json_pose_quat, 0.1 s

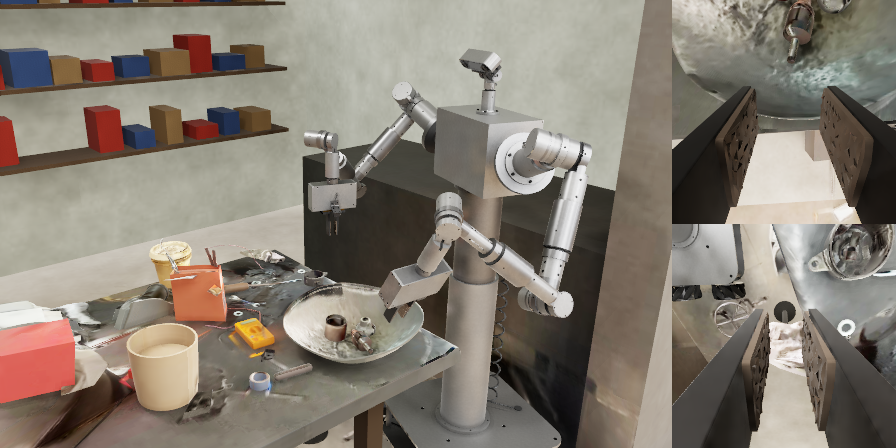R 374 -201 157, 0 0 -100, 100 -2 0, 16. L 435 417 177, 14 -48 -86, -96 -26 -1, 32. Camera 1018 1616 884, -32 -88 -34, -94 34 0
{"right": {"position": [0.374, -0.201, 0.157], "rotation": [0.001, 0.714, 0.700, 0.002], "gripper": 0.016}, "left": {"position": [0.435, 0.417, 0.177], "rotation": [0.154, 0.765, -0.588, 0.212], "gripper": 0.032}}

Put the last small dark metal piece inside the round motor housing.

{"done": true}
